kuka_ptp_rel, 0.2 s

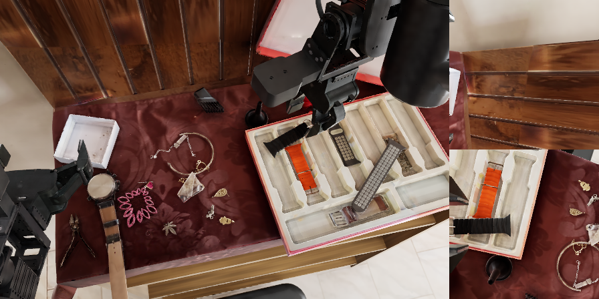R joints -104 -51 105 -112 -24 38 73, 448 -169 78, -3 14 -99, 95 31 1, 45. L joints 5 9 10 -155 19 76 0, 465 230 122, 95 -13 -27, -14 -99 0, 107. Camera 162 23 627, 42 -9 -90, -20 -98 0

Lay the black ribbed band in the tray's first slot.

R: PTP_REL {A1 -0.03, A2 -0.08, A3 -0.08, A4 -0.08, A5 -0.09, A6 0.19, A7 -0.10}
R: GRIP(43.9)
